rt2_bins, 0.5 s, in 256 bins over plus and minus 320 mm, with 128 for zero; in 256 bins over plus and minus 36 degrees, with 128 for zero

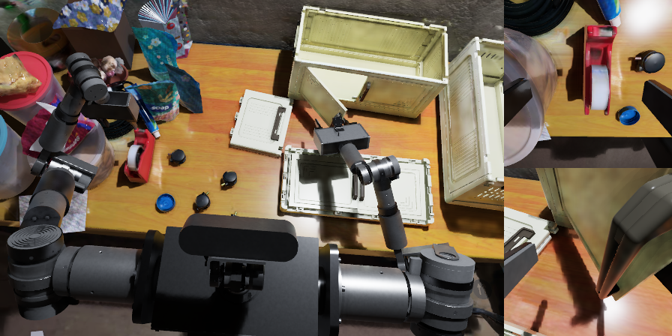R 563 -251 134, 83 19 -53, 23 -97 0, 80. L 457 408 208, -1 -1 -100, -1 -100 1, 80. Camera -45 -16 1236, 35 1 -93, 7 -100 2

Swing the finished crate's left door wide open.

0 122 138 128 126 132 122 0 128 128 128 128 128 128 0
